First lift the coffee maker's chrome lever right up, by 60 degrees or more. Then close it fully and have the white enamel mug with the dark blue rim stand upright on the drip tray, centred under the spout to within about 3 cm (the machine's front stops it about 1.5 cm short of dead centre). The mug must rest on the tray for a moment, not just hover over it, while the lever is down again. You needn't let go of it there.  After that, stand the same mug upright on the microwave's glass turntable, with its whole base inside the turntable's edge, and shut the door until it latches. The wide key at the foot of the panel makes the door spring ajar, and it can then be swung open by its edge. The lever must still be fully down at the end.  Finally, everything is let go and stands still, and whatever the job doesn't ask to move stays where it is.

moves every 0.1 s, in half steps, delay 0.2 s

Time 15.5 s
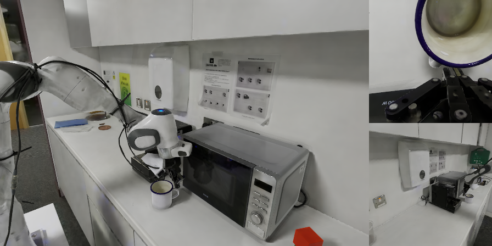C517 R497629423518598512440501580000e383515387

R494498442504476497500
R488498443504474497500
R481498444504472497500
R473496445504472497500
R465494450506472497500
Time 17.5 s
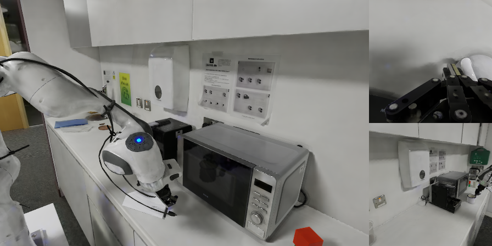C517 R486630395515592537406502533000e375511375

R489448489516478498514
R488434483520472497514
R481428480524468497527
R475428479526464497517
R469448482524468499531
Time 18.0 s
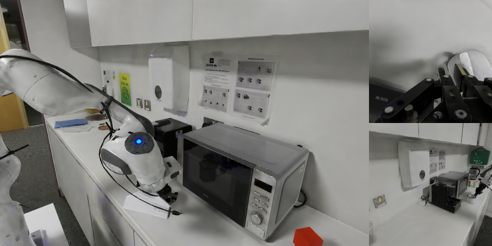C517 R485623393510588547402501518019e373511373

R468466484520472499522
R466482490516476500512
R469490492514480502500
R471494494512480502509
R473494492512482502509
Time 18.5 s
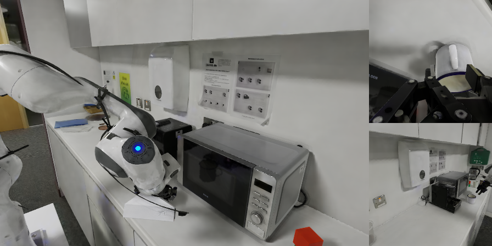C517 R481617391502582558400501502047e373511371

R477496491510484503506
R483496492508488503500
R487496494504494503500
R491496495504496503500
R492496497
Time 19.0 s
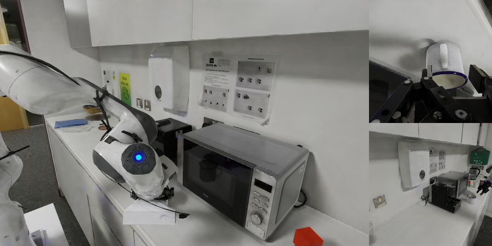C517 R479617390498579561400502495054e374511371

R492496497
R492496497
R494496497
R496498499
hold
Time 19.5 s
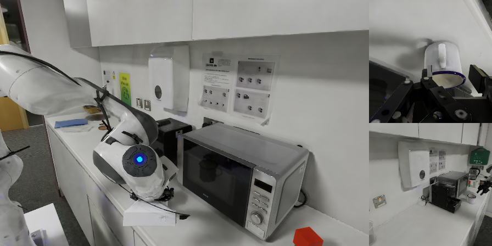C517 R478617389497579562400500494054e375511371

hold
hold
hold
hold
hold
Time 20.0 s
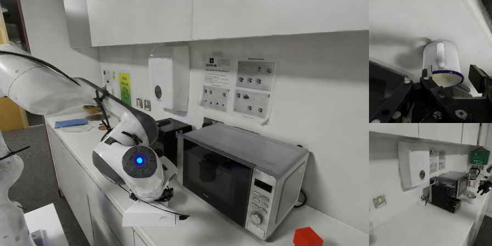C517 R478617389496578562400500494054e375511371

hold
R503522508500496498493
R508544517500492498493
R508544515498492500495
R510552517498492500493
R512550517496492499493
R514546516497492496495
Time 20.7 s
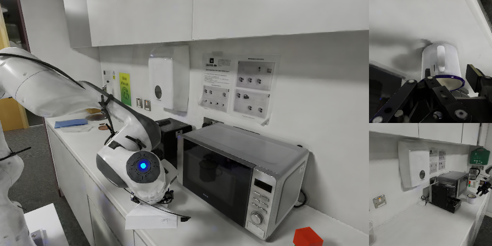C517 R477622392493578563401500490045e378512372

R514540512496492497500
R513532510496496497500
R511526511
R510522511
R507518509
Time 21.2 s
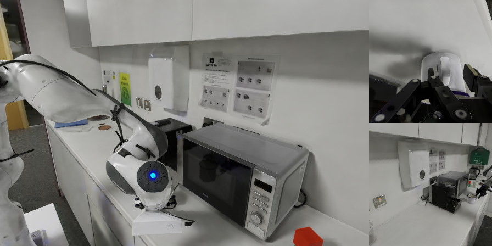C517 R478629394490578562401499486040e384514375

R507516509
R505518509
R504520512
R503518510
R503514506
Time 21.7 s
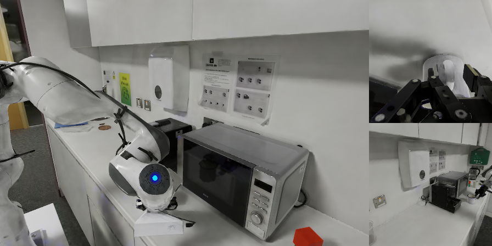C517 R479631396490577562401499486040e386515375

R503510504
R502508502
R502506502
R502506502
R498506502
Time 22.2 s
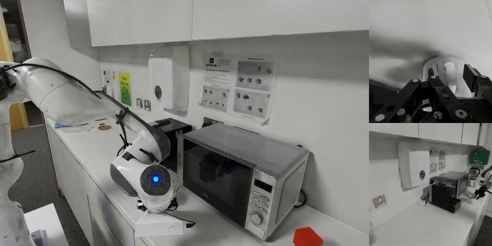C517 R479632396491578562401500486040e386515376

R496504501
R494502499
R496498499
R496496499
R498494500
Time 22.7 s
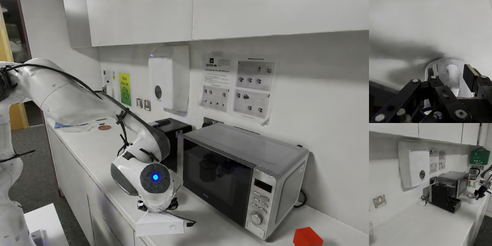C517 R480633397491579561401500486040e386515376

R498494500
R498494502
R496496503
hold
hold
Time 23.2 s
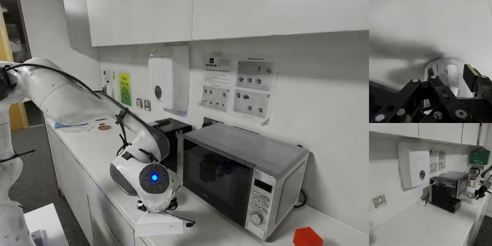C517 R479633397492579561401501486040e386515376

hold
hold
hold
R502500498500500500461
R502500500500498500461
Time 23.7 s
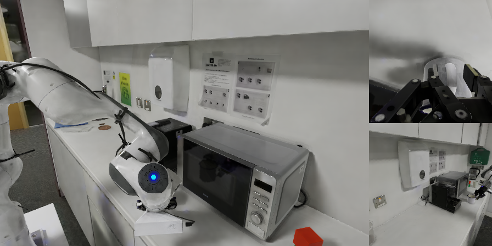C517 R479632397492579561401501486040e385515376

R502500500500498500464
R502500500500500500475
R502500500500500500485
R502500500500500500487
R502500500500500500487
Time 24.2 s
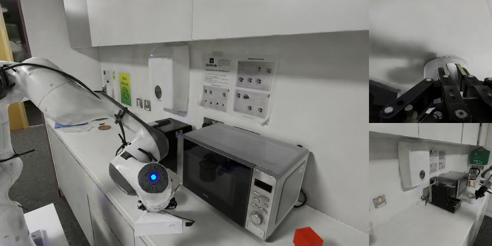C517 R479632397492579561401501486014e384514376

R502500500500500500487
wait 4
R502478500
R502456500
R495416507500504500490
R482384515500508502490
R454372534501522504490
R430374552501534504490
R410404564501540504490
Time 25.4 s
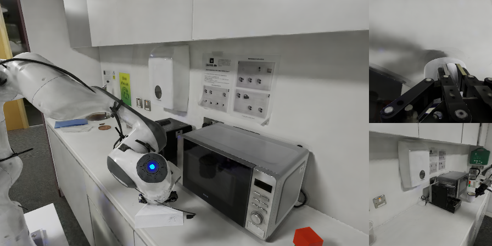C517 R480619399497579562400502492014e374512373

R400432568500544502490
R410460554498536502490
R414482552498536502490
R418492553498540502490
R435498543498534502490
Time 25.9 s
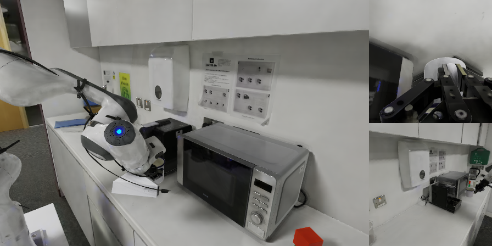C517 R469608410510578562401502514014e354509367

R432496551500536502490
R431494558502540500490
R444492548502534500490
R438494553502536500490
R437494557504538499490
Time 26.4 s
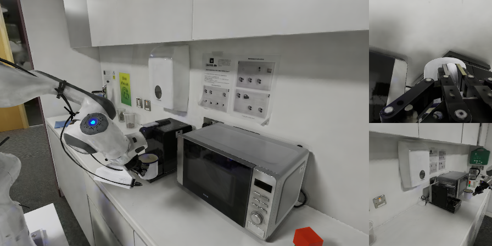C517 R458609420522579557406501535014e338511365

R444494550504534499490
R443498554502534500490
R448498549502532500490
R454498548502530498490
R459498542502526498490
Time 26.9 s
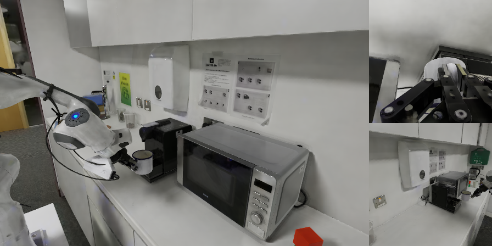C517 R448610431534579551416501554014e327514364

R469496528504518499490
R477496523504516499490
R482496518504514499490e473510512
R483496520502512500490e474510514
R484496518502512500490
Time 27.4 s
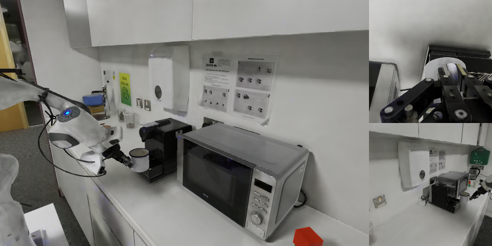C517 R443611437539579548422501562014e323515364

R488494514502512498490
R491494509502512498490
R489494510500512498490
R491494507500510500490
R495494505502508500490
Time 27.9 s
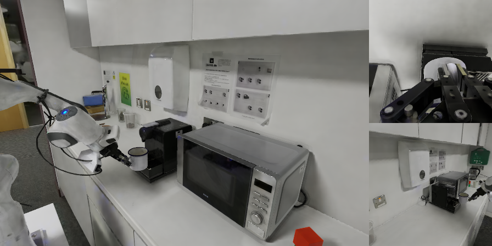C517 R440611440541579546425501566014e322516366

R500492498502506498490
R503492496e481508511
R501492496e481508511
R501492496
R502492498
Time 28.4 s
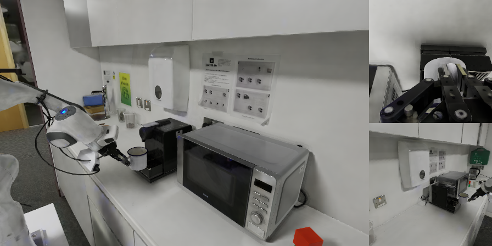C517 R440611441542579545427501568014e320516367

R500494498
hold
hold
R496502501
R496502503
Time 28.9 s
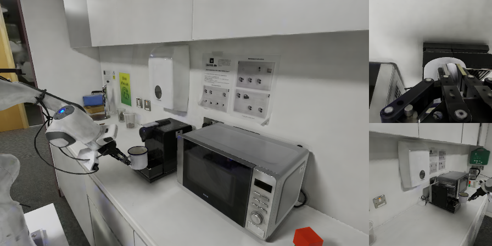C517 R440610441544578545427502569014e319517367

hold
hold
hold
hold
hold
